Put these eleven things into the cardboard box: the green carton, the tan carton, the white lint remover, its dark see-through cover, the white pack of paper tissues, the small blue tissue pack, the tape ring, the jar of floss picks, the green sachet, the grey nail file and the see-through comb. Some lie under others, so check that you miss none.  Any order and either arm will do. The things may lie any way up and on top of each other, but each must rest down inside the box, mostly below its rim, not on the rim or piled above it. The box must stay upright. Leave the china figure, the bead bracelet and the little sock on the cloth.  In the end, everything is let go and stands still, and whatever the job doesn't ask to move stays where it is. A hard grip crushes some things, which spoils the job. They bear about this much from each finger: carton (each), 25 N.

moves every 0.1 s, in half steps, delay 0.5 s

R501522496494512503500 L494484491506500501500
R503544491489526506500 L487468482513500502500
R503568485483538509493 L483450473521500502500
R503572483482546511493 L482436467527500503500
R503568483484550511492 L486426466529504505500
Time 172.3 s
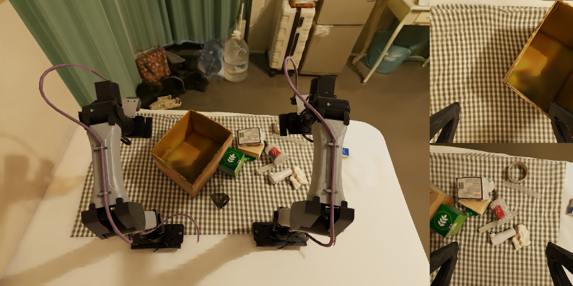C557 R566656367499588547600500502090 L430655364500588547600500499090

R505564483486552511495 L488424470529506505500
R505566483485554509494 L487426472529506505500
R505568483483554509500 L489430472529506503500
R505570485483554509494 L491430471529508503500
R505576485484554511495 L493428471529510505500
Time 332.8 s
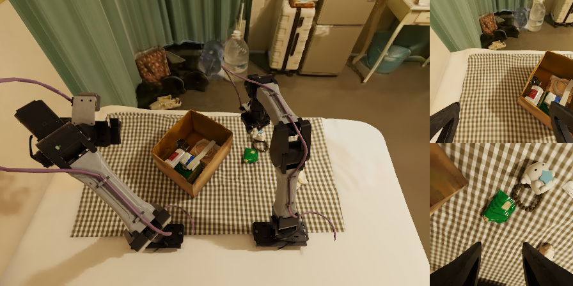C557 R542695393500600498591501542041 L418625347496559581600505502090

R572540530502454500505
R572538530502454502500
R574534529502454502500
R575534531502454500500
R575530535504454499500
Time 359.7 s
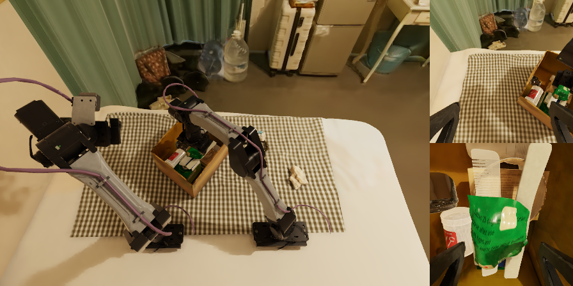C557 R478703373499600498583500444073 L418625347496559581600505502090

R503504508
R501502504
hold
hold
hold
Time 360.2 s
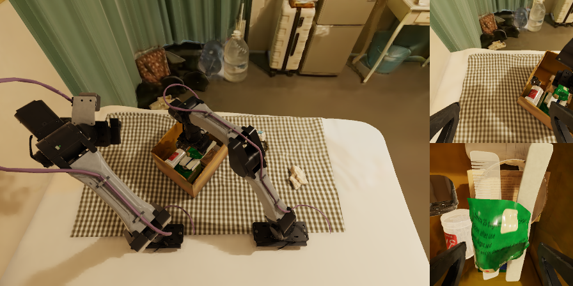C557 R478704374499600498582500443073 L418625347496559581600505502090

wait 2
R500476500
R500456500
R509424492502498502500
R523406482502498502500
R545398466507498507500
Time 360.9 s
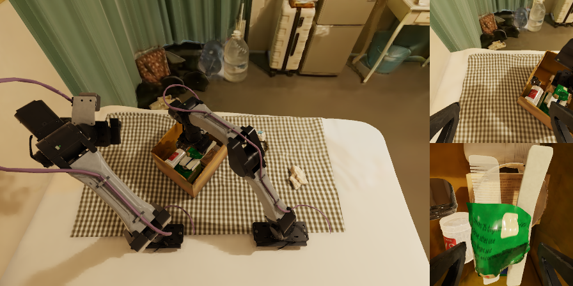C557 R478704374500600499582500442073 L418625347496559581600505502090

R559388455513498514500
R568370449520498521500
R560358461530498529500
R535398479525498524500
R517448491515496514500
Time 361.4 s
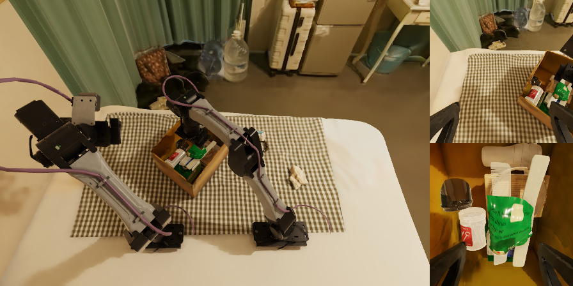C557 R478694375497600503581504442073 L418625347496559581600505502090

R502490500505496505500
R500506500
R500504500
hold
hold
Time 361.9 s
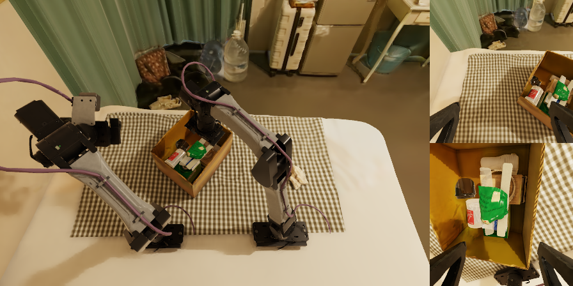C557 R488672367485598515579521442073 L418625347496559581600505502090

hold
R500496498
R502494498
R502492498
R502490498
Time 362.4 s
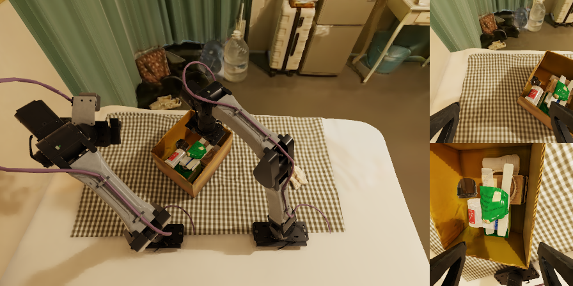C557 R488674368486598514580520443073 L418625347496559581600505502090

R500490498
R500490498
R500492498
R498492498
R498496498
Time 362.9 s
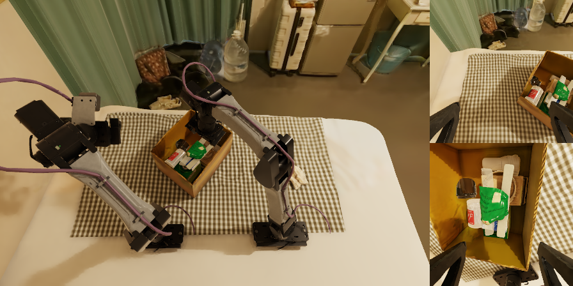C557 R488674368486598514580520444073 L418625347496559581600505502090

hold
hold
hold
hold
hold
hold
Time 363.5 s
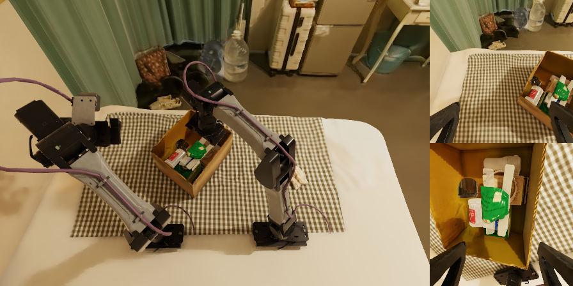C557 R489673368485598515580521444073 L418625347496559581600505502090

hold
hold
hold
hold
hold
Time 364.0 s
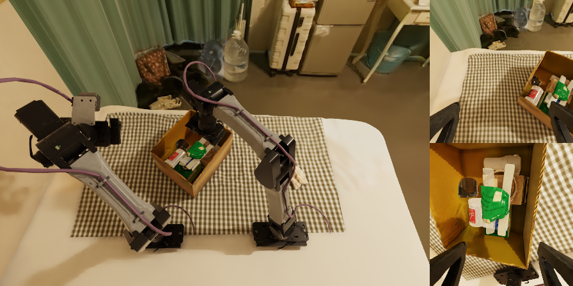C557 R488673368485598515580521444073 L418625347496559581600505502090

hold
hold
hold
hold
hold
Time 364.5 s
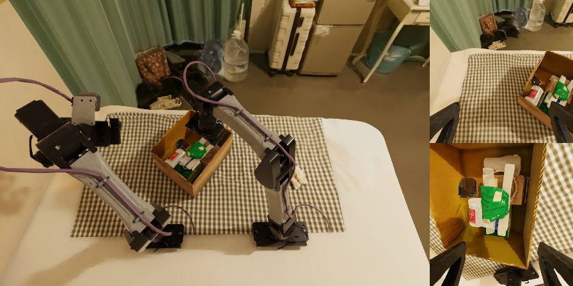C557 R488673368484598515580521444073 L418625347496559581600505502090

done
